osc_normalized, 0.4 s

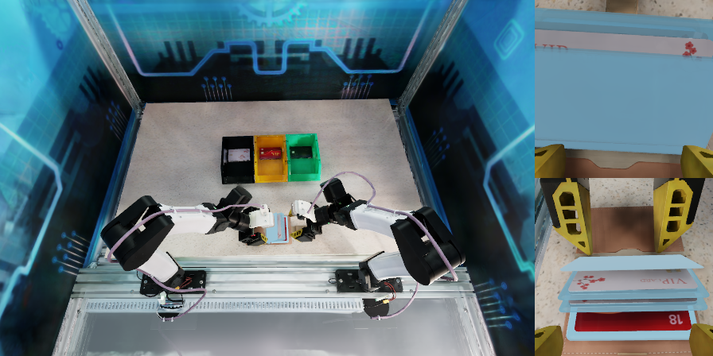R 171 -74 54, -5 84 -54, 100 3 -4, 65. L 166 22 17, 1 -67 -74, -100 -6 4, 59. Camera -166 0 942, 50 1 -86, 0 -100 -1

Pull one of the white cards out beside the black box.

[0.012, 0.045, 0.006, 0.011, -0.029, -0.017, -0.42, 0.033, -0.043, 0.039, -0.045, -0.035, -0.004, -0.30]
